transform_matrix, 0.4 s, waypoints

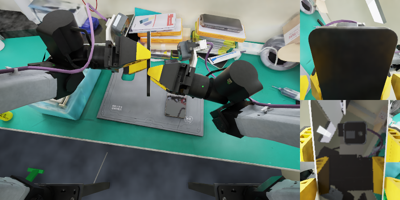R 287 -10 250, 23 97 12, 49 0 -87, 71. L 319 8 265, -2 -100 -3, -47 -1 88, 92. Camera 61 -2 566, 44 0 -90, 0 -100 0
right matrix: 0.840 0.492 0.229 0.287 -0.260 -0.004 0.966 -0.010 0.476 -0.871 0.125 0.250; gripper: 0.071
left matrix: 0.884 -0.466 -0.024 0.319 -0.034 -0.012 -0.999 0.008 0.466 0.885 -0.027 0.265; gripper: 0.092

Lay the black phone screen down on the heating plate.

right matrix: 0.842 0.489 0.229 0.287 -0.259 -0.006 0.966 -0.010 0.473 -0.872 0.122 0.249; gripper: 0.057
left matrix: 0.877 -0.480 -0.008 0.322 -0.016 -0.013 -1.000 0.009 0.480 0.877 -0.019 0.268; gripper: 0.093
